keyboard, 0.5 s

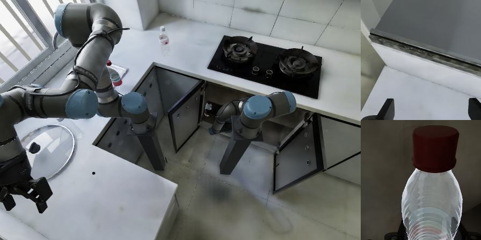R 225 1596 1107, -52 47 71, 81 1 59, 55. L -431 548 64, -4 82 -57, -100 0 7, 87. Camera 1723, -3 85 52, 100 4 0

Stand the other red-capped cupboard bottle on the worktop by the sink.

R> r5 x41
